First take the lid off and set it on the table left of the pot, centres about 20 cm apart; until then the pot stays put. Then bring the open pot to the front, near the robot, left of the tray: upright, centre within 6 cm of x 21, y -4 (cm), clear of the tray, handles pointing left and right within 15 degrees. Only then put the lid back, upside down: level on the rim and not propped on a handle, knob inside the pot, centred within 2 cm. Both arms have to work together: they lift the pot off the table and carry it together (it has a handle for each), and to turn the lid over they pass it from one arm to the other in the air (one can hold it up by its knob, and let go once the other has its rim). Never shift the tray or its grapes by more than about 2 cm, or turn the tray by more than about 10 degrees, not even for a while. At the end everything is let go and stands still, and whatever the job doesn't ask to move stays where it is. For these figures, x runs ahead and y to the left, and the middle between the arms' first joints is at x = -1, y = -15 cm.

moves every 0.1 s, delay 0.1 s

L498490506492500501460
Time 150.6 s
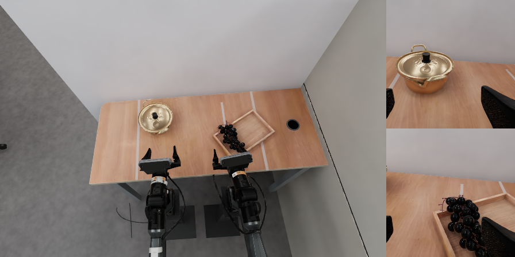C563 R535720337482534592598498520100 L469715335500525597599489503100

L496480512485499502460
L494472520481498502475
L493472524479498502494
L492479531478498502500
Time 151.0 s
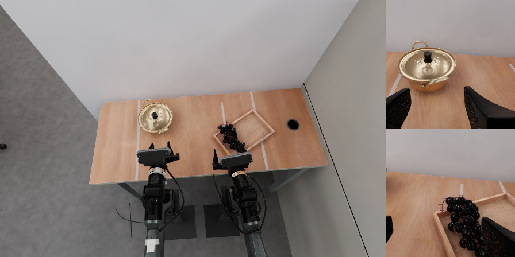C563 R535720337482534592598498520100 L468709340498540592600492505061

L491484535477498502500
L491491539478499502500
L491496540479499501500
L493499530484499501500
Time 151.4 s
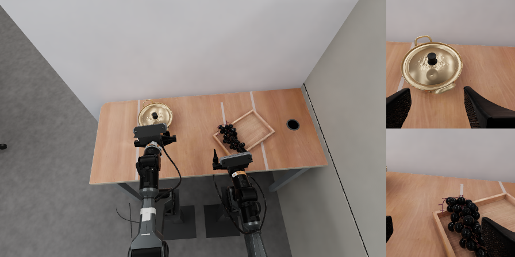C563 R535720337482534592598498520100 L464704352496562578599495509061

L492504530485499500500
L491508533484499500500
L491506532486499501500
L491513533485499501500
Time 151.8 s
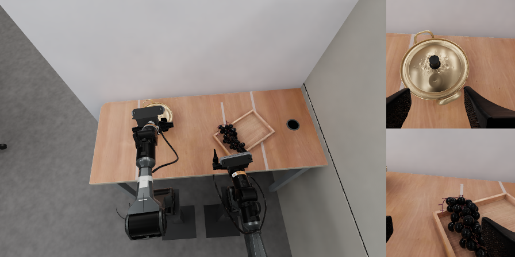C563 R535720337482534592598498520100 L461705363495576565599496511060

L490516533485498501500
L489517532486498501500
L492512521490498500500
L493511516492499500500
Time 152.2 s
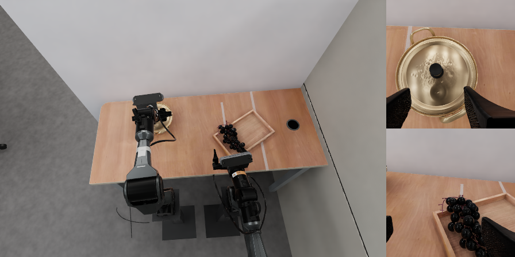C563 R535720337482534592598498520100 L458711374495585552599499512060

L493510514493499500500
L494510514493499500500
L495509512494499500500
L495508509495499500500
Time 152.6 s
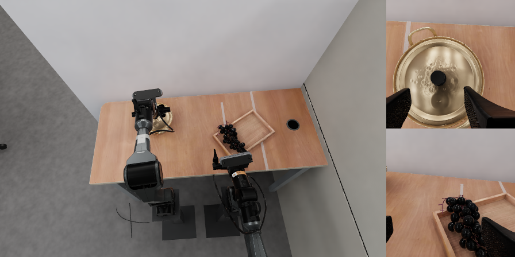C563 R535720337482534592598498520100 L457715379495589545599499513060

L495506507496499500500
L495505507496499500500
L496504507497500500500
L496505506497500501500
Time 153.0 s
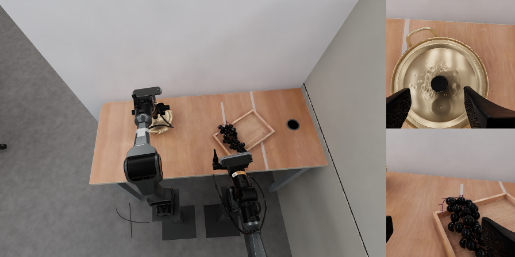C563 R535720337482534592598498520100 L456717382495591541599499514060

L496504505497500501500
L497502503
L498500502
hold
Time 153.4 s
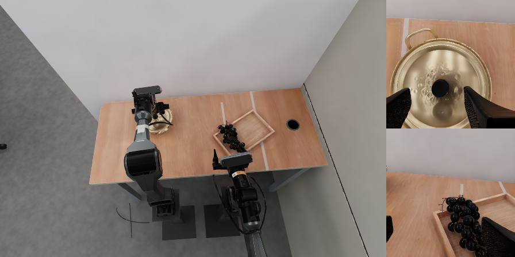C563 R535720337482534592598498520100 L455719383495592539599500513060

hold
hold
hold
hold
hold
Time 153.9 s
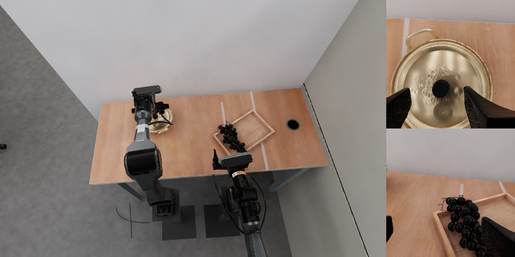C563 R535720337482534592598498520100 L455719384495592538599500513060

hold
hold
L500509502
L500516504
L500520505
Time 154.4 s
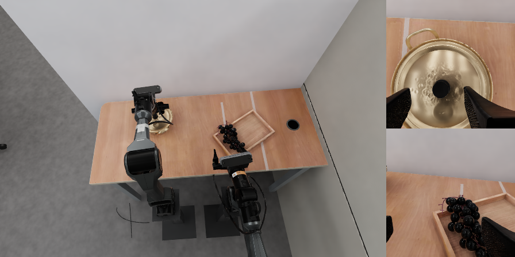C563 R535720337482534592598498520100 L455720384495592538599500513060

L500519505
L500513504
L500510503
L500510502
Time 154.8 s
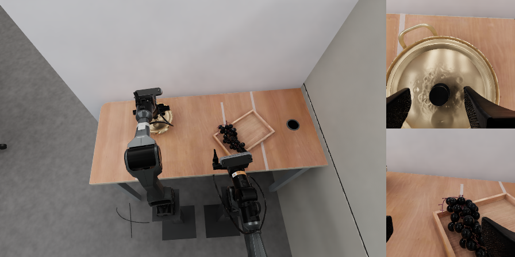C563 R535720337482534592598498520100 L454725385495593537599501513060

L500511502
L500511501
L500508501
L500507501
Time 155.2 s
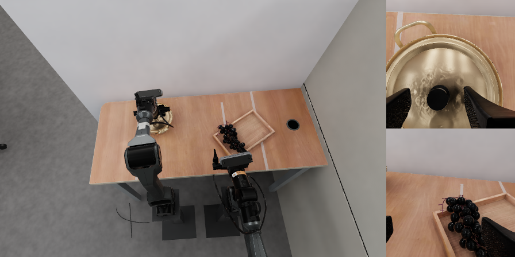C563 R535720337482534592598498520100 L454728385495593537599501513060

L500507501
L500507500
L500505500
L500504500501500500460
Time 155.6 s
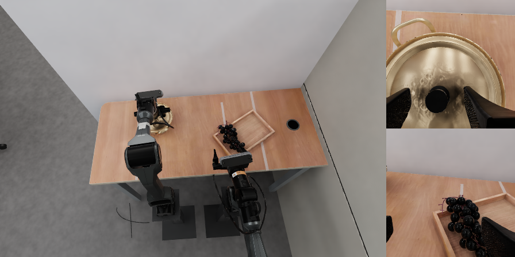C563 R535720337482534592598498520100 L455729385495593537599501513060

L500503500501500500460
L500502500501500500460
L500502500500500500474
L500502500500500499479
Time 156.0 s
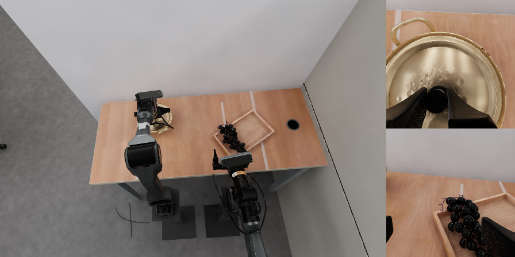C563 R535720337482534592598498520100 L454729385495593538599501513023

L500502500500500499478
L500502500500499500479
hold
hold
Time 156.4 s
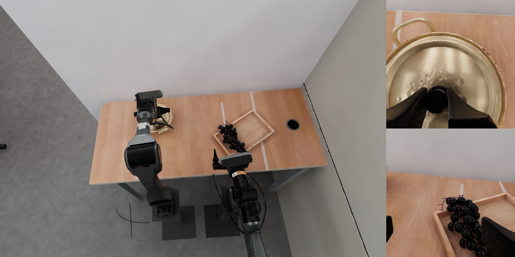C563 R535720337482534592598498520100 L454729385494592538599501513023

hold
hold
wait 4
R494492502495500506470 L501488499
R489483504490500512470 L501475498
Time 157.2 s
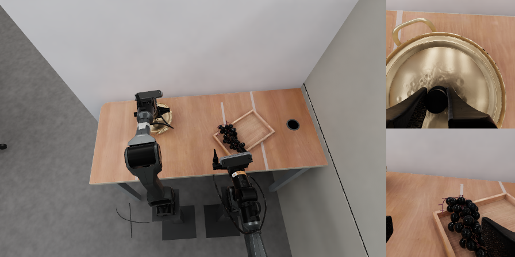C563 R535720337482535592598499520093 L454729385494592538599500514023

R484476507486500516483 L496463496500501500490
R482474508484501518500 L490453496
R483478509484502517500 L477458498502502500490
R483482509485502515500 L467468499502503499490
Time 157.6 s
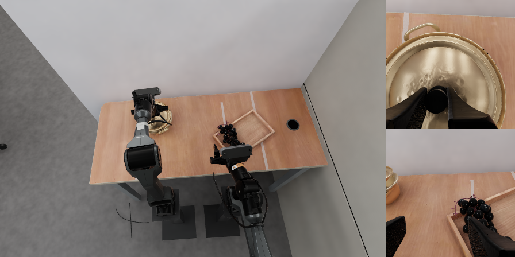C563 R530712339475545586597517519070 L452722384494593536599501513023

R486487508487502512500 L467477499502503499490
R487489509488503510500 L466483500502504499490
R488490510488504508500 L464488502502504499490
R488489511488504508500 L461491503501505499490
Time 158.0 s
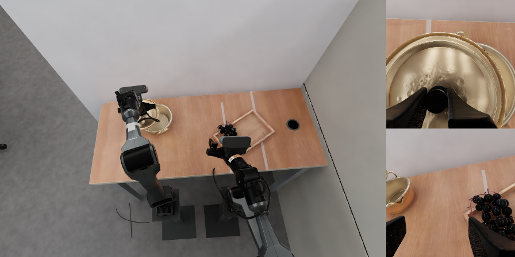C563 R525707341469553579593534514070 L439718383495593537599501511023

R492492509491504505500 L472491503501504500490
R491493509490503505500 L472490502502504500490
R489494511489504505500 L469489503502504499490
R486492513488504506500 L463489504502505499490
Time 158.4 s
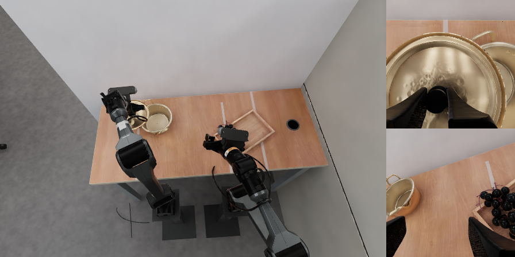C563 R521704344467560573591542506070 L427718382497593536600500508022

R489494510491503506500 L471489503502504499490
R488495511490504505500 L472491502502504499490
R485496512488504505500 L469493502502505499490
R482495514487506507500 L466494503502505499490
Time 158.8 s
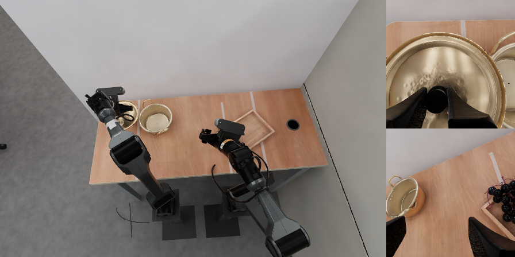C563 R517702347466566567588548498070 L415718382499593536600499505022

R480496517485507506500 L470506503502505500490
R477497519484507506500 L477517503502505500490
R481499515487506505500 L487516503502505500490
R480501514487507504500 L495521505503504500490
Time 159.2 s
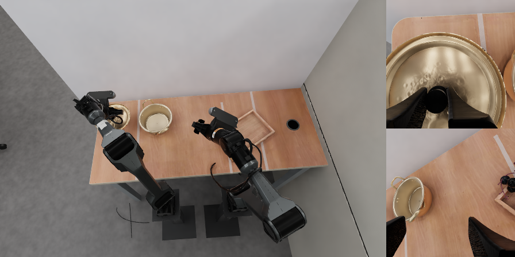C563 R509700352465573558583552483070 L404724381501593536600499501022

R478504515486508504500 L500526505503503500490
R478503515486508504500 L502526505503502500490
R474506517485510503500 L503528505503502500490
R469509518483511502500 L503528506503501500490
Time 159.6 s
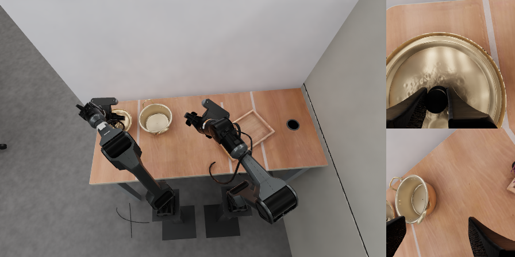C563 R502701356466580549579553469070 L404736381502593536600498498022

R477508513487509501500 L503516507503501500490
R477511512488509500500 L502510507503500500490
R477512512488509499500 L501505506503500500490
R476513512489510499500 L501503506503500501490
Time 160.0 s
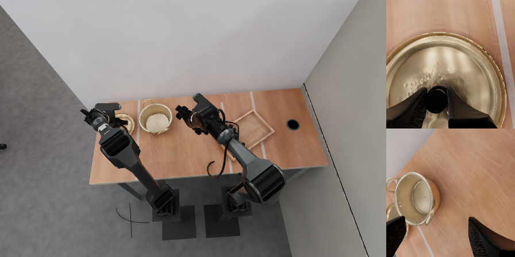C563 R492703360469586540574548453070 L405745380503593536600498498022

R480513510490509499500 L502502505
R484512507492507498500 L503501503
R487511506494506498500 L505501502
R490509504495505498500 L505502502
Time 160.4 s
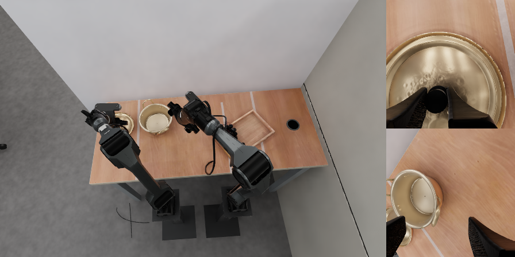C563 R485707363473590533569542441070 L404745381500593538600500498022

R493508504496504498500 L505502502
R494507504496504498500 L505502502
R494507504496503498500 L505503502
R494507503497503498500 L505503502
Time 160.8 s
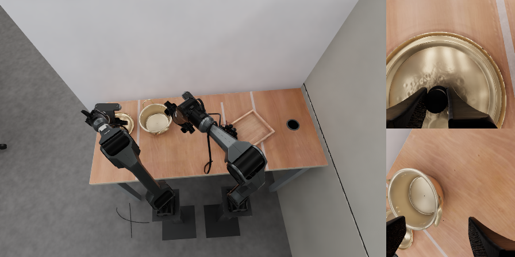C563 R482709364475592530567539437070 L404745381500592538600501498022

R495507503497503498500 L505503502
R497505502498502498500 L505503501500501498539
R499503502 L505503501500501498539
R501503502 L504502500500501498530
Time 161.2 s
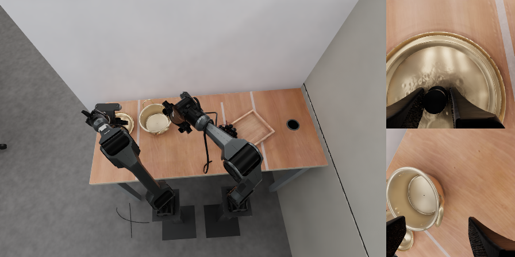C563 R480710364476593529565538434070 L404746382502592539600499498040

R502502501 L500497501500501500510
R502503501 L499496500
R502503501 L499496500
R501502501 L498497500
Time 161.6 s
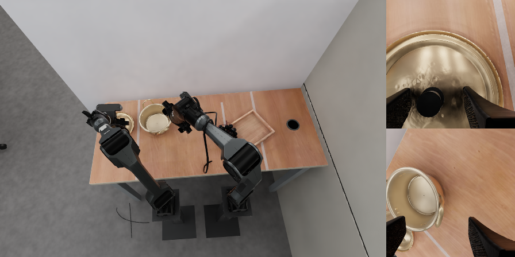C563 R480710364476593529565537434070 L405747382503592539600498498059

L498497501
L498497501
L498497500
L498498500
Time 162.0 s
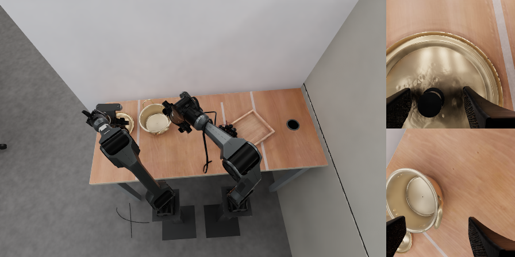C563 R480711365477593528566536434070 L405747382503592539600498498059

hold
hold
hold
R488509502496505499500 L501487500501506502511
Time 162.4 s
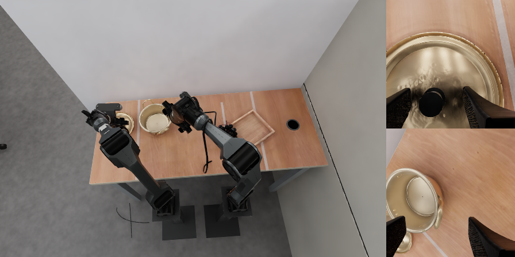C563 R480711365477593528566536434070 L405746382503592538600498497059

R476517504492509498500 L503474501501512503511
R473521505491511498500 L504468501501514504505
R473524503490512497500 L506464503502516504500
R472526502490513497500 L509464503501517504500
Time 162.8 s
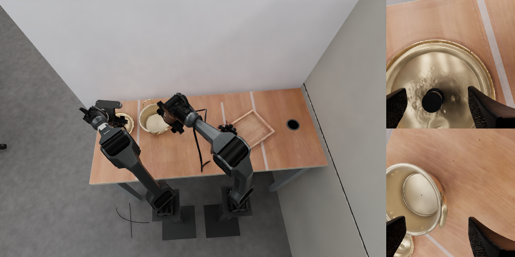C563 R472716366482596523560529426070 L406740383505592538599500486070

R474524501491513496500 L510468503501517504500
R484516499494509497500 L517468506501519504500
R494507499498504499500 L524467509501521505500
L521474508501516504500
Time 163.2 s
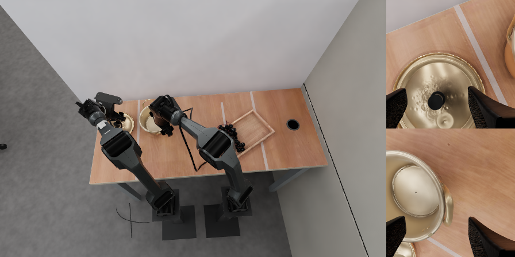C563 R464723366488598516552520417070 L408730384508592538594505467070

R501498501 L527479511502517504500
R502498500 L532484513502519504500
R502499500 L526488511501516503500
R502499500 L529492512501517504500
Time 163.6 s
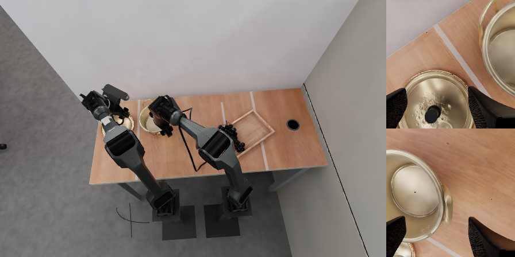C563 R464724365488598516552520417070 L417724389512592537586509449070

R502499500 L533496514501518504500
R501498500 L529499512501515504500
R501498501 L531500513502516504500
R501498501 L529501513501515503500
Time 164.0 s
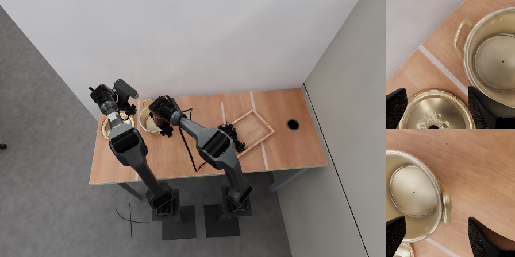C563 R465724365488598516552520417070 L426722393515592536575513435070

L529501513501515503500
L520502509500511502500
L517503507500509502500
L515503506500508502500
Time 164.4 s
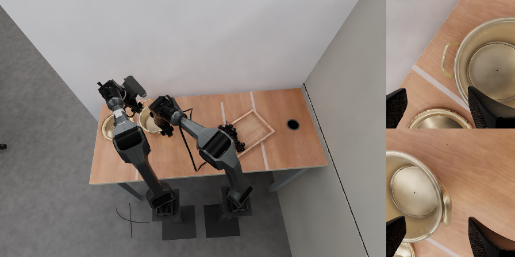C563 R465723365488598516552520417070 L434722397517592535564516425070

L515502506500508501500
L514502506500507501500
L512502505500506501500
L511502504500505501500
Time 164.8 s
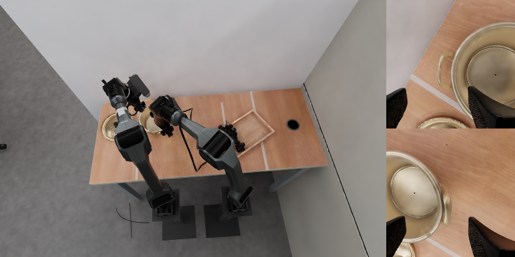C563 R465723365488598516552520417070 L438722399518592534558518420070

L510502504500505501500
L510502504500505501500
L509502503500505501500
L506503502500503500500
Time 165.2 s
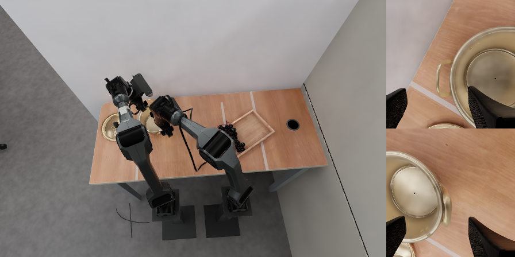C563 R465723365488598516552520417070 L440722400519593533553519418070

L504503501
L502502501
L502502500
L503502500
L502502501
L502502501
L502501500
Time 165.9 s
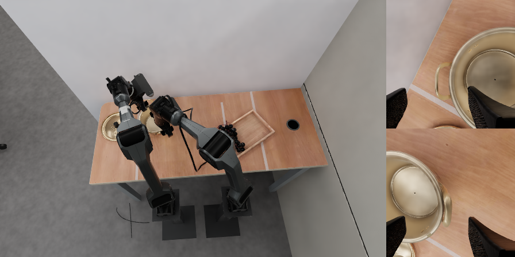C563 R465723365488598516552520417070 L441723400519593533552519417070

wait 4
R499512501499501498500 L504511502499501499500
R499521501498501498500 L506520504498502499500
R498524501497502497500 L507524504497502499500
R499527501497502497500 L505524504
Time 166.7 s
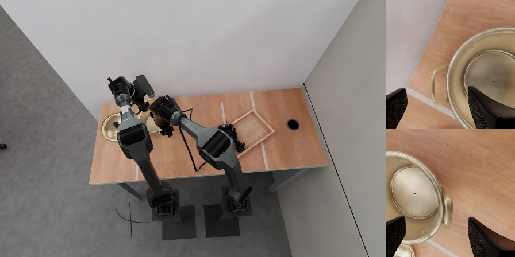C563 R465725366489598517552520417070 L443726401520593530550517415070

R499524500497502497500 L503520504
R499521500498501498500 L502517504500500500500
R499518500 L502514504
R499515499 L501510503
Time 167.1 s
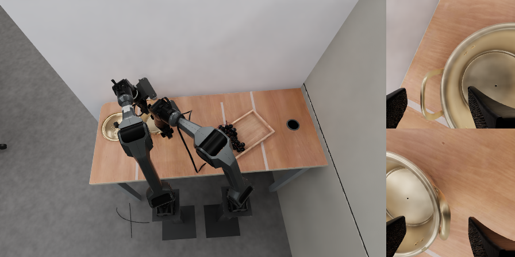C563 R465731366491598515551518416070 L444732401521594528549515414070

R499514499 L501509502
R500514499 L500509502
R500515499 L500510502500500499500
R500513499 L500509502
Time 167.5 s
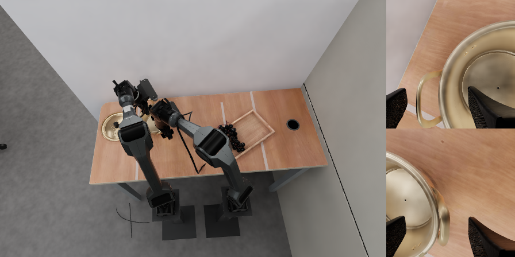C563 R464733366491598515551518416070 L444735402521594528549514414070

R500512499 L500508501
R500511499 L499507501
R500510498498501498460 L499505501501499500460
R500509498498501498460 L499504501501499500460
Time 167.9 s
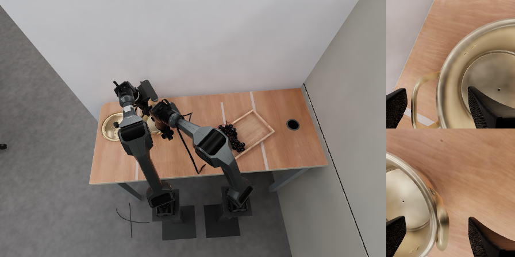C563 R464735366491598515551518416063 L445737402522594527548514413063

R500508498498501498460 L499503501501499500460
R500507498498500498478 L499502501501499500478
R499506499499500499491 L499502501500500500483
R499505500499500499491 L499502500500500500483
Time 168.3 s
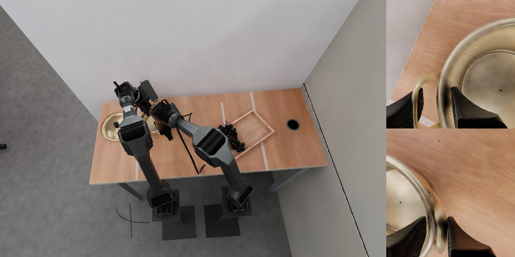C563 R465736366492599514551516416023 L445737402522593528548514414032

R499505500499500499491 L499502500500500500483
R499505500 L499502500
R499505500 L499502500
R499505500 L499502500
R499505500
R499505500
R499505500
R499505500
R499505500
R503496497499497500490 L499492495500496500490
R507486494499494500490 L498483490500493500490
R514481489499488500490 L498478479500486500490
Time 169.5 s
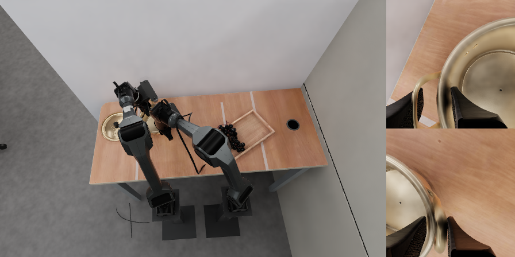C563 R465736366492599514553516417023 L444737401522593528550514415032

R520475485499483500490 L499471471500482501490
R522475484500479501490 L498470466501479502490
R523479485500478502490 L497473465502477502490
R523486485500477502490 L497479462503476502490
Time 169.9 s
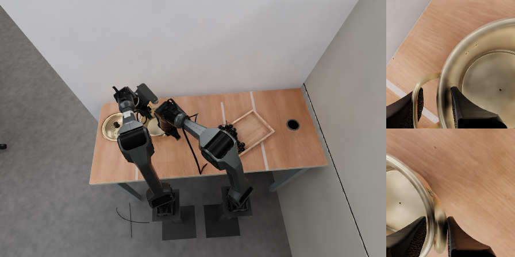C563 R472731361492599511569513429023 L444733392517594530566512426032

R521490485500477503490 L498483461503476502490
R519492487501477503490 L498485461503476503490
R518493488501478503490 L498484462503476503490
R517494489501478503490 L500485462503476503490
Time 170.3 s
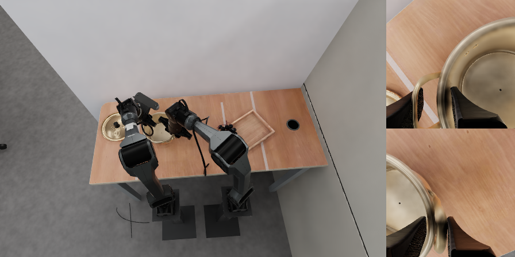C563 R480729356489599506586513451023 L445731378507595532585511448032

R517495489501478503490 L501487461503476503490
R515497489500478503490 L503488460503477503490
R514497489500478503490 L503489460503477503490
R508497493501486502490 L502489475503484503490
